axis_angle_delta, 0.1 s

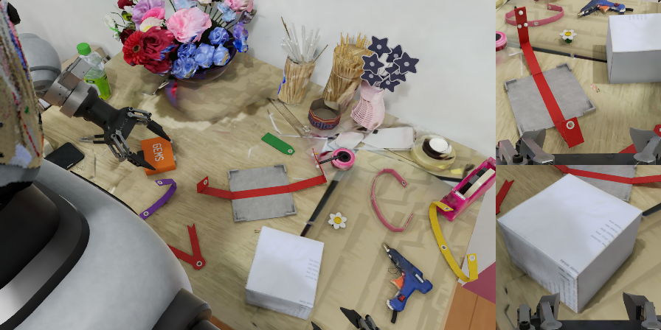R 227 -253 107, 41 59 -70, 82 -57 1, 61. L 322 201 195, 22 -73 -65, -96 -27 -1, 81. Camera -14 -225 848, 50 31 -81, 52 -85 0

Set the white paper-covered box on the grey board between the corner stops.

right position: -0.4 0.5 -0.3; rotation: -0.22 0.23 0.95 2.1; gripper: 6.0
left position: 0.1 -1.3 -0.6; rotation: 0.18 0.02 -0.98 2.5; gripper: 8.1
